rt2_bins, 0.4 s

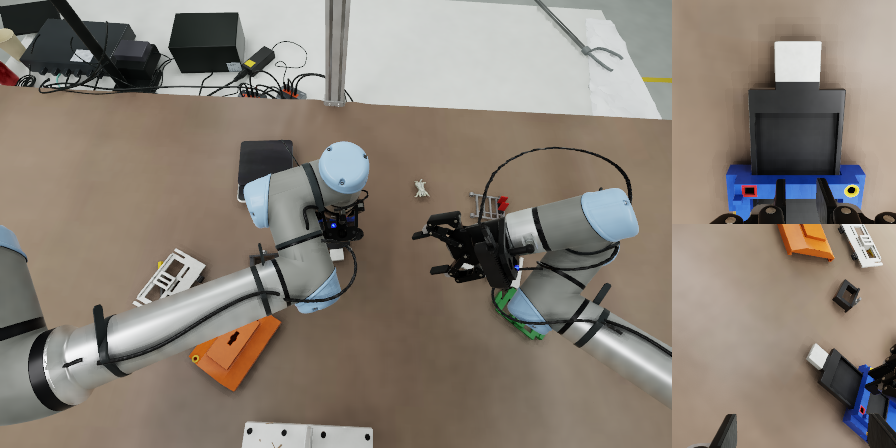R 447 -222 141, 1 71 -71, 65 53 54, 88. L 562 -31 59, 17 3 -99, -15 99 1, 25. Camera 255 -28 725, 40 -1 -92, 4 -100 3

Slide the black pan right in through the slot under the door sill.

0 128 128 128 128 128 128 0 144 130 124 128 128 128 184
